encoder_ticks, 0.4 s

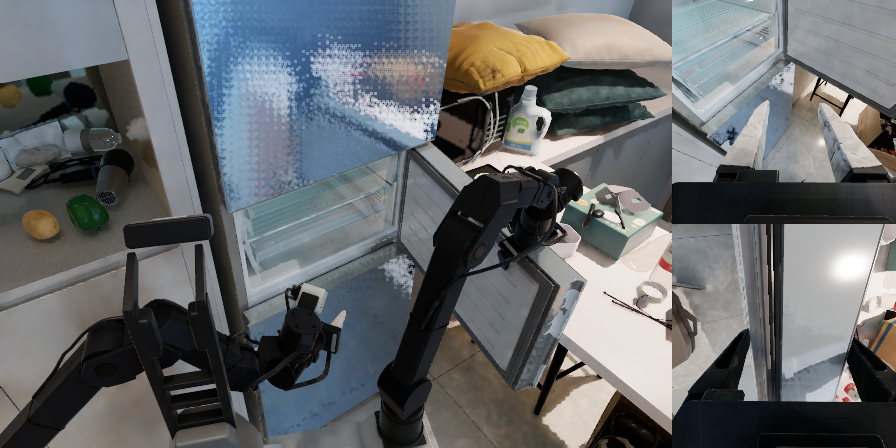R joints -63 107 -89 48 11 -74, 198 -652 22, 31 -27 -91, 18 -92 34, 91. L joints -87 134 -83 -35 51 -11, 156 -222 -3, 79 -55 -27, -58 -82 -1, 51. Camera -436 -106 709, 76 -17 -63, -22 -98 0
1329,3265,1037,2590,2172,1208,91,1060,3571,1105,1655,2633,1919,51

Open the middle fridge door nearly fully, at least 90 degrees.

1293,3366,899,2599,2210,1108,91,1057,3570,1102,1654,2636,1918,52
